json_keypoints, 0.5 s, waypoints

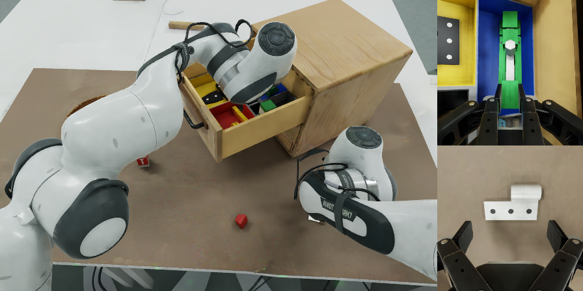R 370 -279 47, 1 0 -100, -97 23 -1, 87. L 661 -123 241, 52 -10 -85, 46 -80 38, 25. Camera -2 -3 862, 57 3 -82, 5 -100 0
{"right": {"points": [368.4, -278.8, 166.7, 422.3, -291.3, 47.5, 317.9, -266.8, 45.9]}, "left": {"points": [598.3, -111.4, 342.3, 671.7, -141.2, 249.4, 651.0, -105.5, 232.4]}}

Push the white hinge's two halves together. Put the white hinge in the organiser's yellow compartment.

{"right": {"points": [367.5, -278.8, 167.0, 420.9, -291.4, 47.7, 316.8, -266.9, 46.3]}, "left": {"points": [595.1, -109.4, 331.1, 668.1, -136.0, 238.1, 653.3, -109.6, 224.8]}}
